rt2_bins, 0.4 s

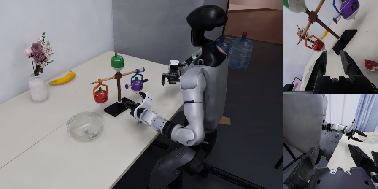R 166 -63 135, -40 92 -1, 92 40 0, 76. L 278 138 94, 90 -39 -18, -38 -53 -76, 33. Camera -264 889 718, 46 -72 -52, -84 -54 0

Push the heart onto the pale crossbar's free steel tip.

0 128 128 128 128 128 128 28 111 124 118 80 154 140 150
